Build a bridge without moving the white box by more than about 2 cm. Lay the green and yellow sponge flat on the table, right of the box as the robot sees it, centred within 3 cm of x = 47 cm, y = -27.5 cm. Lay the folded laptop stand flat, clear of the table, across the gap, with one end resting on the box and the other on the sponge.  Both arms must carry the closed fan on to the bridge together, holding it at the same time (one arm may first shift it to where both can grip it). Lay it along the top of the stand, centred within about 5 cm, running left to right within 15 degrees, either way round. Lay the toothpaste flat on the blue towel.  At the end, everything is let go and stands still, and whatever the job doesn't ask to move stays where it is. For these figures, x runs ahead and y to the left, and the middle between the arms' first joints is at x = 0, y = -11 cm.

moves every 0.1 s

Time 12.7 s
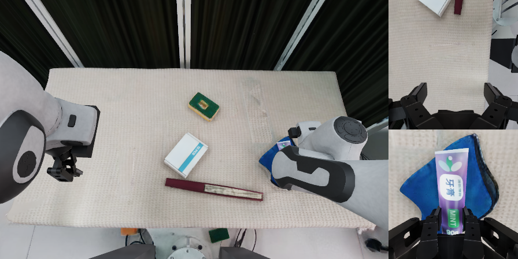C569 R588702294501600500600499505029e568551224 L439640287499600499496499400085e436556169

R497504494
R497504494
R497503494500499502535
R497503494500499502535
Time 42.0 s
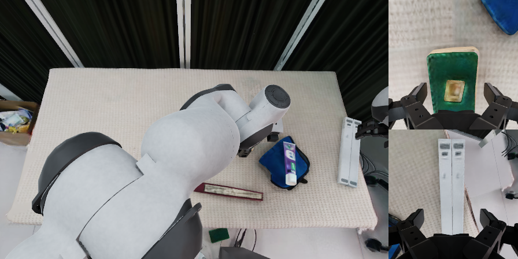C569 R649685310500600500595500468084e581559237 L545710319489599500499500400085e480579253

L499497499
L499496500
L499496500
L499497500
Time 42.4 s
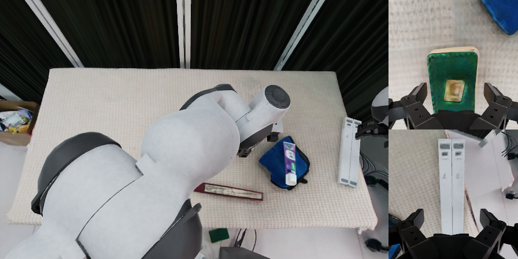C569 R649685310500600500595500468084e581559237 L545710319490599500498500400085e480579253

L499498499
L499499499
hold
hold
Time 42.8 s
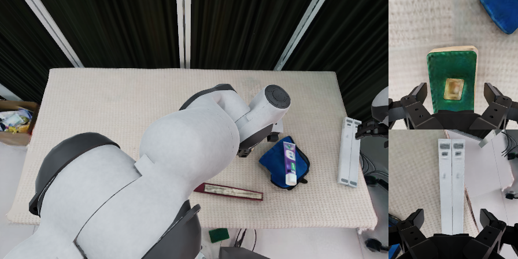C569 R649685310500600500595500468084e582559237 L545709318490599500498500400085e480578252

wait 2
R500504501 L501489500
R500508501 L502478500
R500515501 L504457500
R500521502 L505440499
R500529503 L497427493499501500500
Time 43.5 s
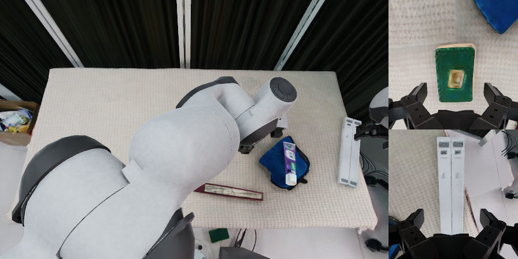C569 R649687310501600499595499468084e582560238 L545698319489599502499501400085e477573249

R499534503 L488420487498502499500
R499538504 L466433477498503497500
R498539504 L446449467497505496500
R499537503502500502500 L429465459496505496500
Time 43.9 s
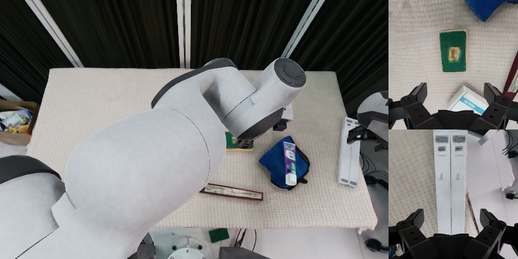C569 R649697310501600497595498468084e584563243 L536677316489599504496503400085e467562239

R499534503503500502500 L421473455495505495500
R500529504503500502500 L421475455496505494500
R500525505503500501500 L423474456497505493500
R500521505 L425473457498505493500
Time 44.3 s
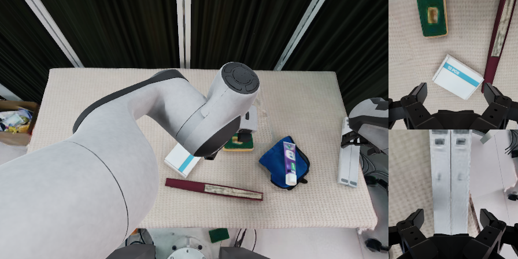C569 R649705310501600498595498469084e586567247 L512670305490600501492500400085e451551223

R500518506 L426472458498505492500
R500515506 L427471459499505492500
R500512506502500502500 L428471460499505492500
R500508505502500502500 L431471460499505493500
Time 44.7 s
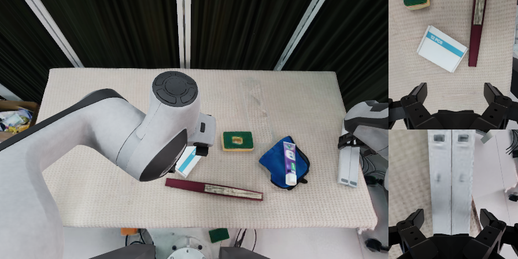C569 R649709310501600497595498469084e587569249 L488663295494600501488500401085e436548203

R501505505503501502500 L434471460499504493500
R500504505503501501500 L443473465499504494500
R500503505503501501500 L450475470499504494500
R499503505 L462480477500503496500
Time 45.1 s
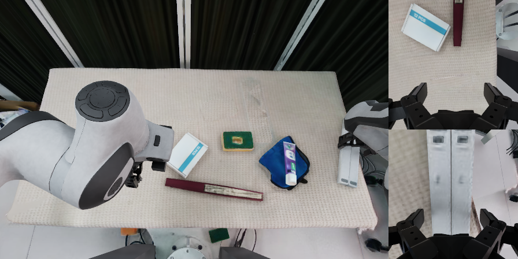C569 R649710310501600498595499469084e588569250 L469656286498600500486499401085e425552184

R499503504 L471484483500503497500
R500503502501500501460 L483489491501503498500
R501502501500500500460 L492493496500503499500
R501501501500500500460 L497495500
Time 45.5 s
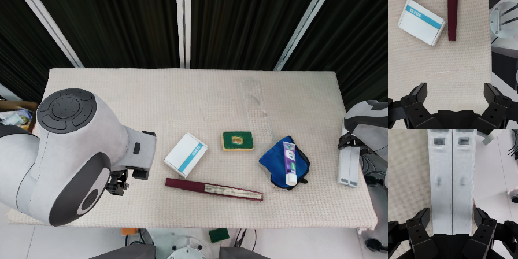C569 R649710311500600500595500469062e588570250 L464654282500600500486500401085e421555175

R500500501500500500460 L498496501
R500500500500500500460 L498496502
R500500500500500500460 L498496502
R500499500500500500460 L498496502
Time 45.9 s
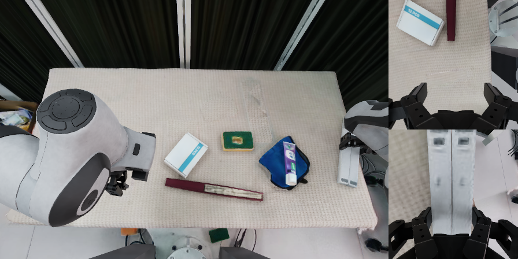C569 R649710311500600500595500469057e588570250 L464654282500600500484500401085e421556175

L499496503
L500496503
L501496503
L501498502
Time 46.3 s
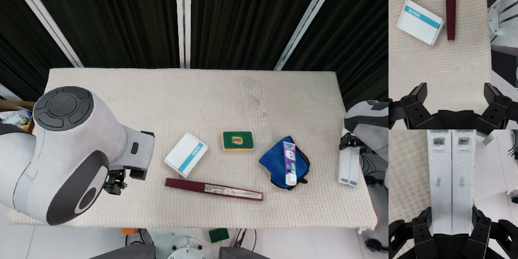C569 R649710311500600500595500469057e588570250 L463653282500600500483500401085e421556175

R500497500
R500494500
R500486500
R499478499
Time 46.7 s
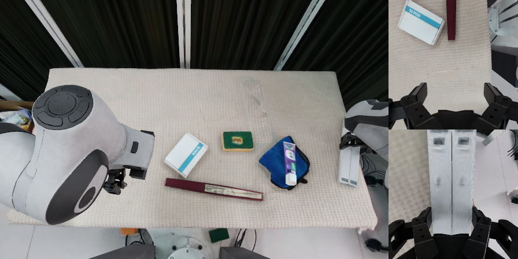C569 R649710311500600500595500469057e588570250 L463652283500600500483500401085e421556175

R499468498
R497459496
R497456493
R497455491
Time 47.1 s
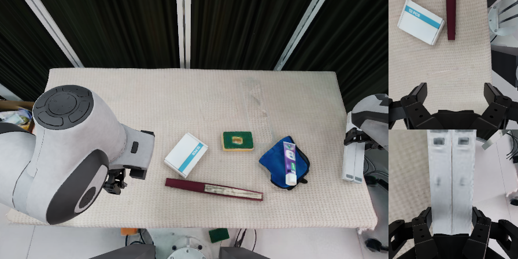C569 R650702314500600502595501469057e587567247 L463653282500600500483500401085e421555175

R496466490
R495477490
R494487489497501500490
R494493489496501500490
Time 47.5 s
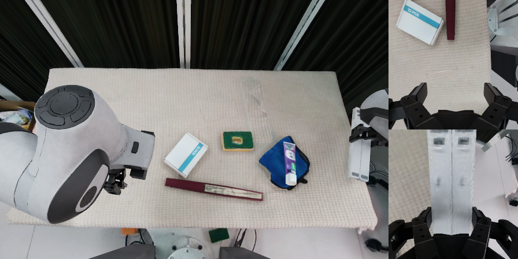C569 R651697314499600503595502470057e586564244 L463653282500600499483499401085e421555176

R494494488496501499490 L502499501
R494494489497501499490
R494493491
R495493493
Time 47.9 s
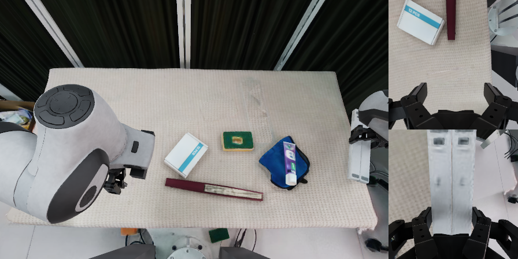C569 R650697312500600500595500469057e585564243 L463653283500600500483500401085e421555176

R496494494
R498496496
R499498498
hold
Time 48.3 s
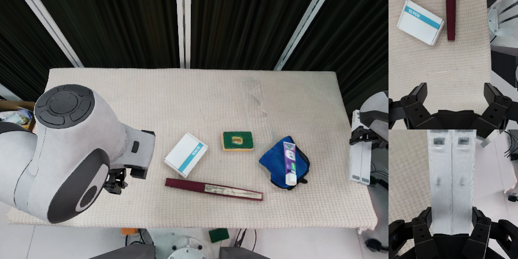C569 R649695311500600500595500469057e584562242 L463653283500600499484499401085e421555176

R501502501
R501502502
R501502502
R501502502
R501502502
R501502502
R502502502
R502502502
R502502502
R502502502
R502502502
R502502502
R502502502
R502502502
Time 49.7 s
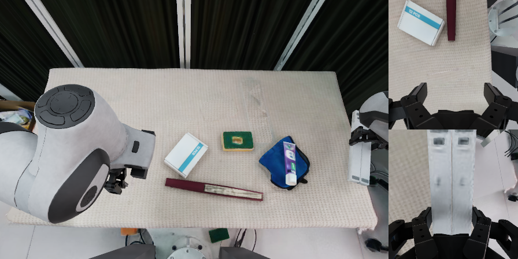C569 R649695310500600500595500469057e584562242 L463653283500600500484500401085e421555176

R502501502
R502500503
R502500502
hold
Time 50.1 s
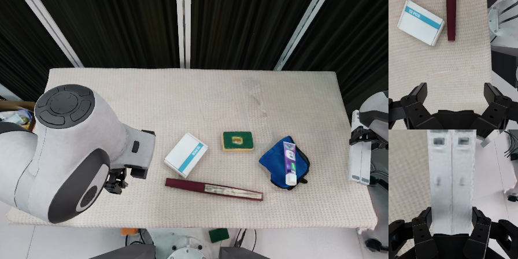C569 R649695311500600500595500469057e584563242 L463653283500600500484500401085e421555176

hold
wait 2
R492492500500502500490
R484484500500503500490
R467472501499507501490
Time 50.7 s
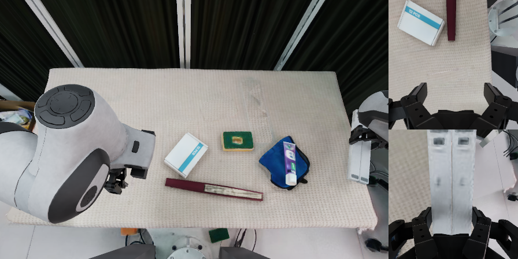C569 R649695312501600500594499467057e583562242 L463653283500600500484500401085e421555176

R451460500499509501490
R430459497499513502490
R415462491500516502490
R406474486500519503490
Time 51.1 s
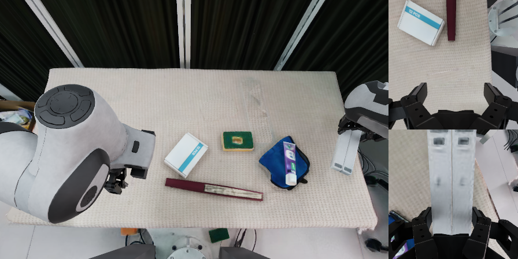C569 R632686317502600500588498453057e577557236 L463653283500600500484500401085e421555176

R403484483499521503490
R403491482499522503490
R406494483498524502490
R409495485499525502490
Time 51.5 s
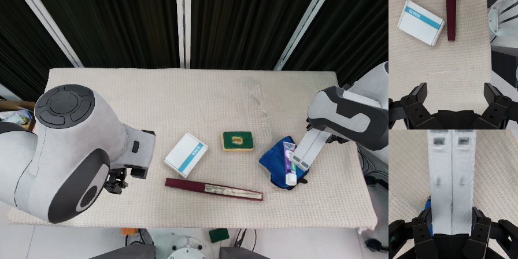C569 R604684317499600498574499433057e570553228 L463653283500600500484500401085e421555176

R411495486500525502490
R413494487500525502490
R414494488500525502490
R415494488500525502490
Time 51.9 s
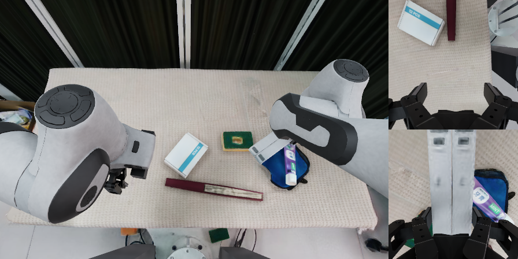C569 R577684317498600497554499416057e565552225 L463653283500600500484500401085e421555176

R415494489501524502490
R415495489501523502490
R415495489501522503490
R415496489500520503490
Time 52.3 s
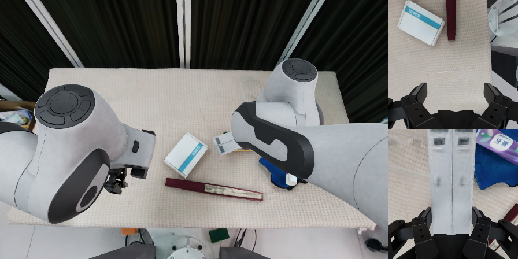C569 R551684317498600498533499406057e560551224 L463653283500600500484500401085e421555176

R416496490500519503490
R426509492500514503490
R436521495500511502490
R459536498499506502490
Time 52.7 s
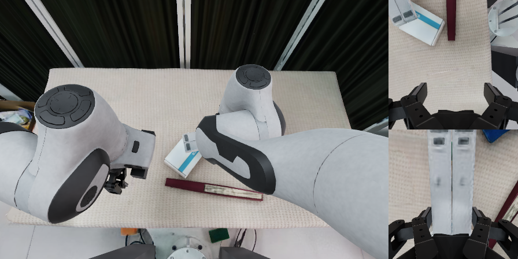C569 R528685315496600500520501402057e556552225 L463653283500600500484500401085e421555176

R478546500499504502490
R493544501498502501490
R499536501498502501490
R499523501
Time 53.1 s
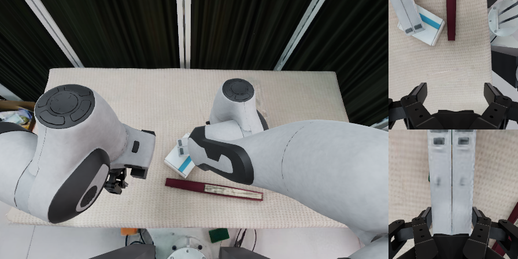C569 R524698315496600499519500402057e553556234 L463653283500600500484500401085e421555176

R500513502
R500506502
R500503501
R501502500
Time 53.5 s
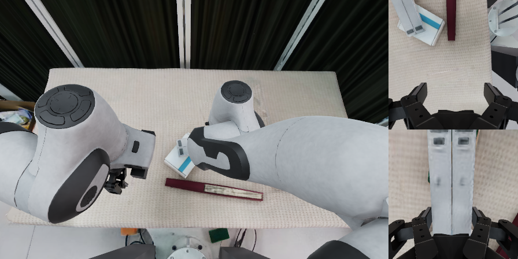C569 R524700316496600499519500402057e552557237 L463653283500600500484500401085e421555176

R501502499
R501502499
R501502499
R501502499
R501502499
R501501499500501501528
R501501499500500501528
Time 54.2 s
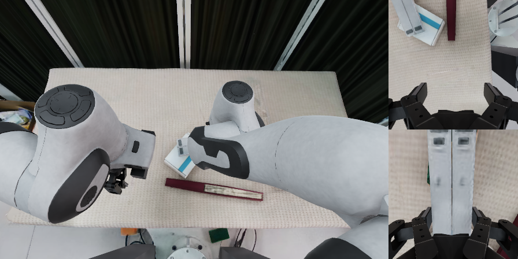C569 R524701316495600499516500401060e552557238 L463653283500600500484500401085e421555176

R500500499500499500528
R500500498500499500521
R500500498500499500509
hold
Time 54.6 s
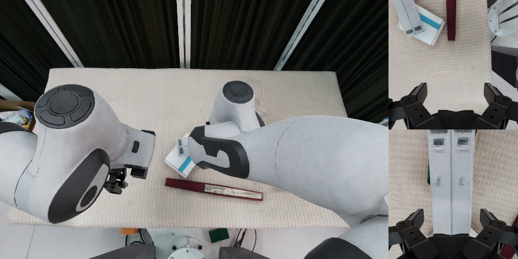C569 R524701316495600499516500401085e552557238 L463653283500600500484500401085e421555176

hold
hold
hold
hold
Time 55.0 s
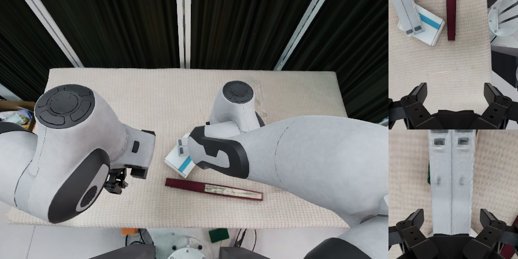C569 R524701316495600499517500401085e552557238 L463653283500600500484500401085e421555176

hold
hold
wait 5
R501489500 L506507499500500498500
R501479500 L513514499500500496500
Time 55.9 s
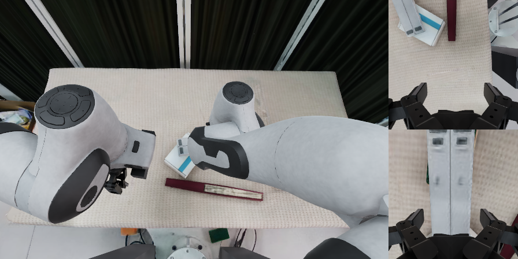C569 R524701316495600499517500401085e552557237 L464653283501600500484500401085e421555176

R504460497500501499500 L524525497499500491500
R507443493500501498500 L532534496497501487500
R518442472500506492500 L541543494496502481500
R528448452501510487500 L546548494495502477500
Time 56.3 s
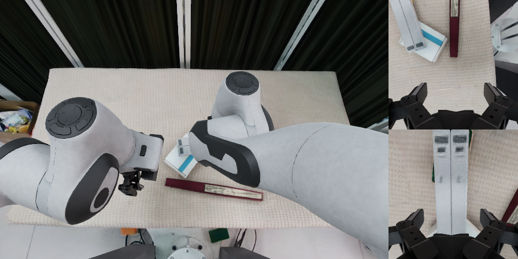C569 R526689315497600500515500401085e554553228 L474662282516599499485501401085e422553183

R538470431501515481500 L548551495495502474500
R543488418501518478500 L548552495495502473500
R545499416501518477500 L544549496495502476500
R543503420501517478500 L540546496496502480500
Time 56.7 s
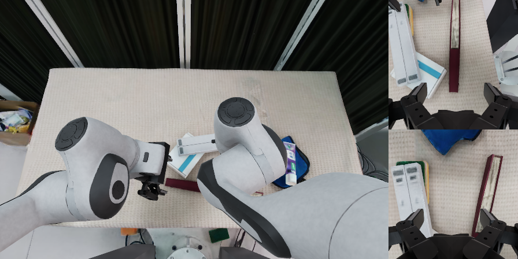C569 R536686293516599498498498400085e558549210 L488677280544589494486500401085e422550200

R539501433501515481500 L535539498497503486500
R537499444501512483500 L532533501498503489500
R533496459502509487500 L528523505499503493500
R529495470502507489500 L524517508500503495500
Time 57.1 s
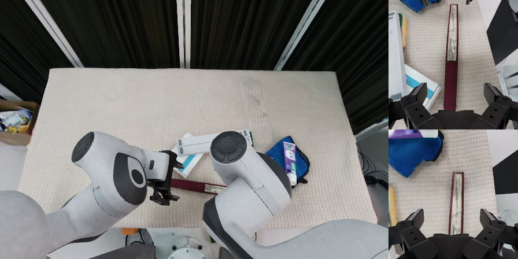C569 R543689275528596493487497401085e560548200 L496688278555583492487499401085e429549215

R523493483503505492500 L517509508501503497500
R518492493503503493500 L513503507501503497500
R514491499503502494500 L510499505500503497500
R513492501503502494500 L509496504500503497500
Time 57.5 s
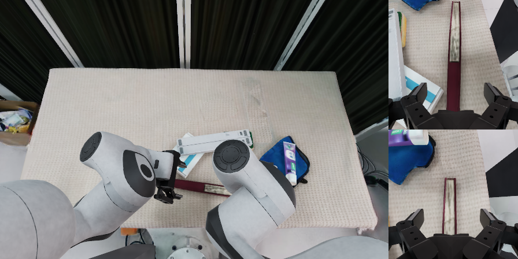C569 R545689272529595493485497401085e560548196 L497690279555583492486499401085e435549218

R512492502503502494500 L508495503500503497500
R512492502503501494500 L508496502500503497500
R510493502502501495500 L507497501500502498500
R506495501501501497500 L505498500
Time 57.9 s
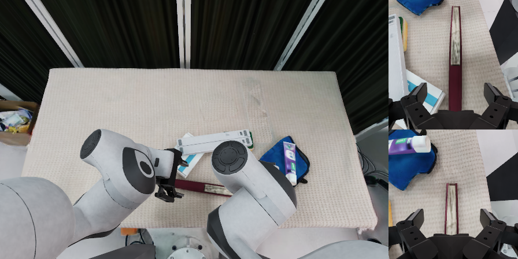C569 R547687272533594494484499401085e560548195 L499689280556582491484500401085e435549219

R503497500 L503500500
hold
hold
hold
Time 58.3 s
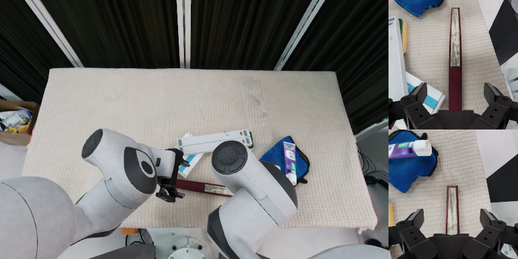C569 R548686272534594494484500401085e560548193 L499689280556582491484500401085e436549219

hold
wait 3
R502511500500500500479 L506508499500500500479
R505520500500500500479 L512516498500500500479
R509537499500500501481 L521531496500501501482
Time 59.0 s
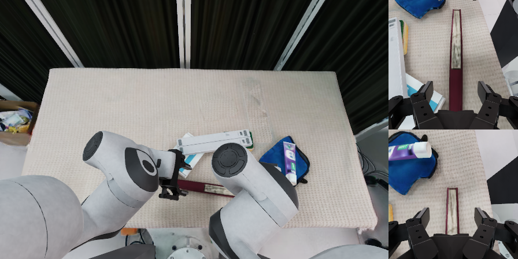C569 R550688272535593496484501401066e560548195 L502690280559580492485501401066e440549220

R511552499499500502495 L527543495
R511557498 L528548495500502504500
R509558497497501503500 L526550496499502505500
R504548499497502503500 L520542498499502505500
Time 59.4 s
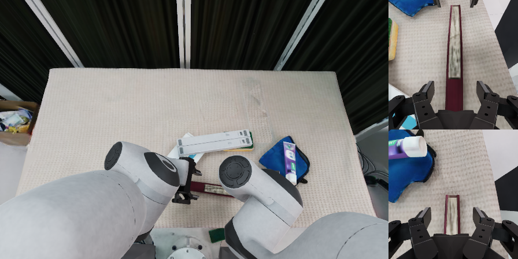C569 R555701270536593497485503401064e558548207 L510702277559581491485501401064e458553225

R501538500497502503500 L514532500499502503500
R497525504498501503500 L508518501
R495514508 L504507501
R495508510
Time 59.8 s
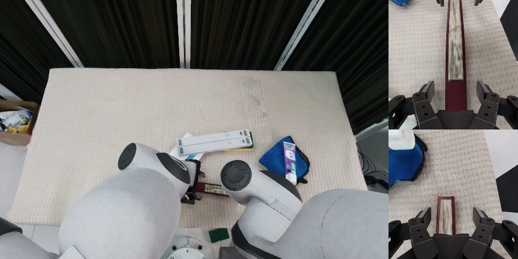C569 R556707269535593495484501401064e558550217 L512709278556582490483500401064e469558228

R496506510 L501497499
R496506509 L501496498
R496506508 L500497498
R497507506499501502477 L500497498500499500477
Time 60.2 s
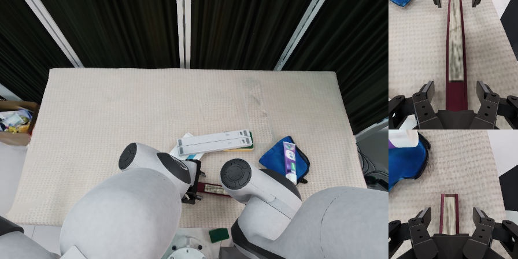C569 R555707270534594496485501401063e558550218 L513709278556582490483500402062e469558228

R499506504499501501477 L500496498500499500477
R500505502499501501479 L499496499500499500480
R500503501499501500494 L498497499500499500495
L498497499
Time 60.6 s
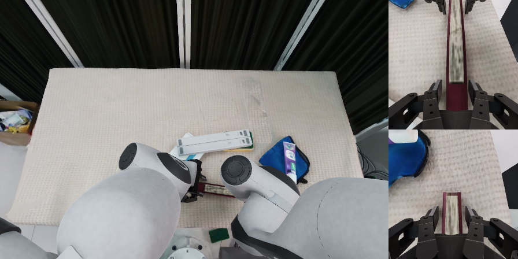C569 R555709271533594494483500401041e558551221 L513708278557582490483500401041e469557228

L498499498
R500497499 L498500497
R500497499 L498500497
R500497499 L499501498
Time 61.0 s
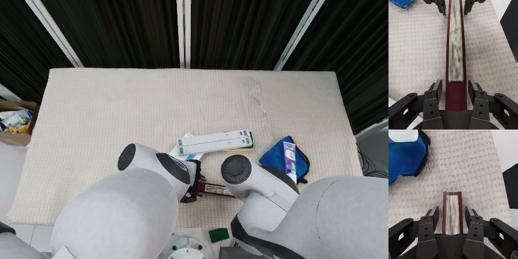C569 R555709271533594494483500401041e558551222 L513708278557582491483500401041e468557228

R500497499
R500497499
R500497499500500500460 L500500500500500500460
R500497499500500500460 L500500500500500500460
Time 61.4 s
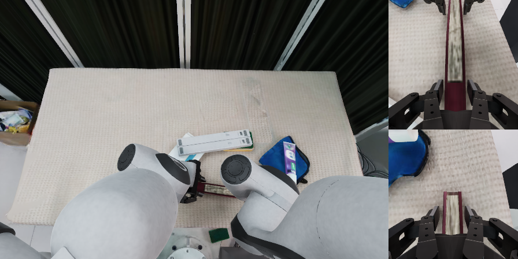C569 R555709271533594494483500401033e558551222 L513708278557582491484500401035e468557227

R500497499500500500461 L500500500500500500463
R500498499500500500473 L500501499500500500469
R500498499500500500473 L500501499500500500469
R500498499500500500473 L500501499500500500469
R500498499
R500498499
R500498499
R500498499
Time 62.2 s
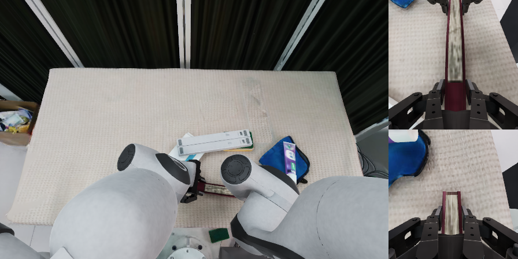C569 R555709271533594494483500401027e558551221 L513708278557582491484500401031e467557227

R500495499 L500498500
R501492499 L500495500
R500485499 L500487500
R500479499 L500480500
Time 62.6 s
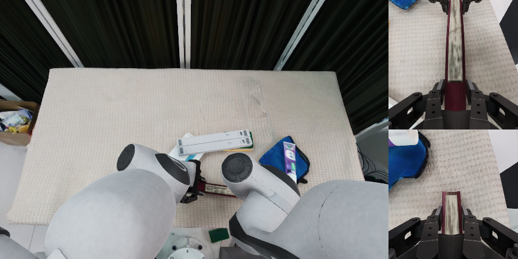C569 R555707271533594493482499402027e558550218 L513707277557581491485500401032e466556227

R499471499 L499471500
R499466499 L499464500
R499464500 L499463500
R499465500502498500490 L499463500
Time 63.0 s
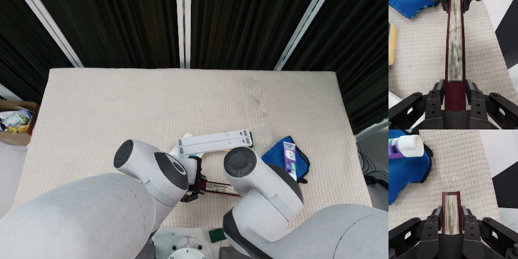C569 R555699271533594492482498402027e558548208 L513700278557582491485500401032e458553224

R499476499502498500490 L499474500
R499487499502498500490 L498484500
R498496499 L498493499
R498501499 L498498500
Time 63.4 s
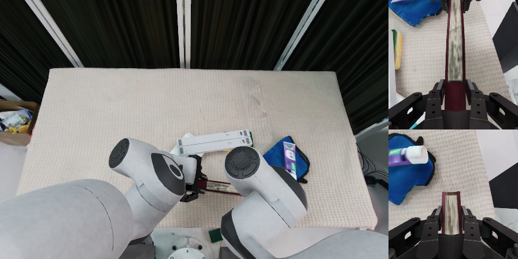C569 R555693271534594494482500402027e559548198 L513693277558581492485501401031e449550221

R499503500 L498499500
R499503500 L499499501
R499503501 L499499501
R499503501
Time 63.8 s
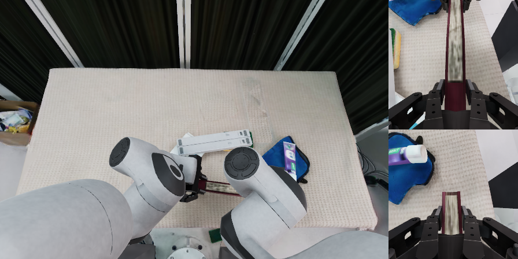C569 R555693271534594494482500402027e559548198 L513693277557582491485500401031e449550221

R500503501
R500503501
R501503501
R501502500
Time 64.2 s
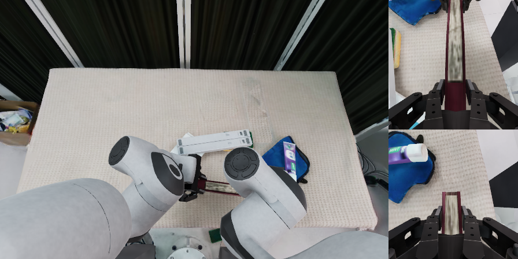C569 R555693271533594494482500402027e559548198 L512693277557582491484500401031e449550221

R502502500
R502502500
R502502500
R502502500
R501502500
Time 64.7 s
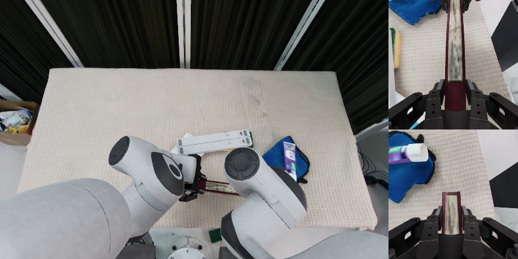C569 R555693271533594495483501401027e559548198 L512693277557582491484500401031e449550221

R501502500
R501502500
hold
hold
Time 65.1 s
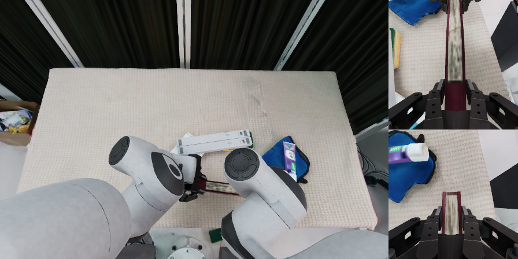C569 R555693271534594495484500401027e559548198 L512693277557582491484500401031e449550221

hold
hold
R501496508500499500490 L501495508
R501491516500498500490 L501490514501498501490
R502484531500495501490 L501482525500495501490
